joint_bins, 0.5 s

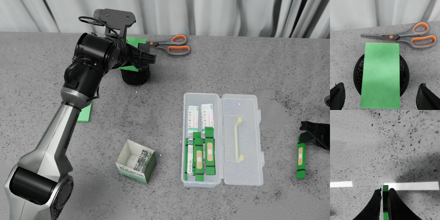R joints -27 95 -66 37 64 -31, 346 -317 41, 32 43 -85, -12 -87 -48, 6. L joints -21 116 -124 7 65 -15, 513 137 164, 66 -10 -75, -15 -99 0, 76. Camera 3 5 859, 45 4 -89, 4 -100 -2

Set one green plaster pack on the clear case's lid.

129 135 131 127 125 127 2 128 128 128 128 128 128 191
